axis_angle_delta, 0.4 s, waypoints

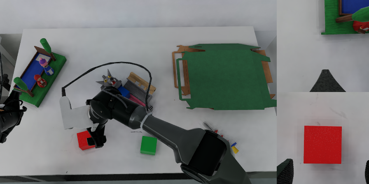R 218 159 97, -8 37 -93, 96 28 3, 75. L 253 361 160, 46 10 -88, 85 -33 41, 0. Camera 4 -3 850, 42 1 -91, 0 -100 -1

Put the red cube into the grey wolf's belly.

right position: -0.7 0.3 -0.7; rotation: -0.37 0.93 0.06 1.7; gripper: 7.6
left position: 0.0 0.0 0.0; rotation: -0.30 0.36 -0.89 0.1
